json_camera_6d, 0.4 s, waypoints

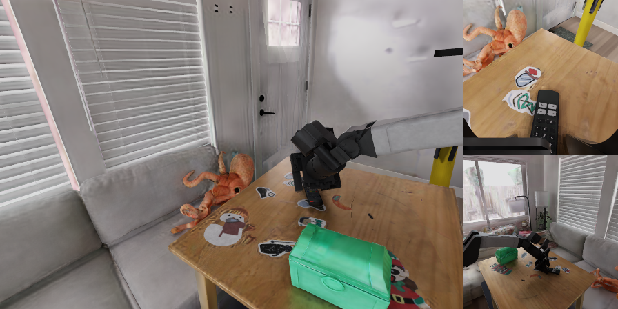R 230 102 640, 6 25 97, 100 -8 -4, 68. Camera 358, -8 -93 -36
{"arm": {"position": [0.230, 0.102, 0.640], "rotation": [-0.069, -0.964, 0.258, 0.996, -0.082, -0.042], "gripper": 0.068}}

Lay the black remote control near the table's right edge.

{"arm": {"position": [0.230, 0.101, 0.641], "rotation": [-0.065, -0.964, 0.256, 0.996, -0.079, -0.041], "gripper": 0.058}}
